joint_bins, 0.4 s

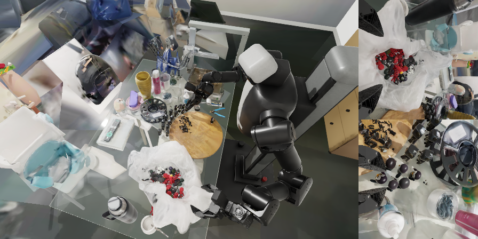R joints -1 -33 14 -119 -82 59 -59, 408 -215 47, 50 0 -87, -2 -100 0, 32. L joints 33 8 61 -140 1 45 -77, 263 446 222, 75 -31 -59, -38 -92 0, 92. Camera 302 651 1172, 10 -55 -83, -98 -19 0

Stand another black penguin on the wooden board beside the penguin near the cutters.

128 128 129 129 130 127 130 88 128 128 128 128 128 128 128 255
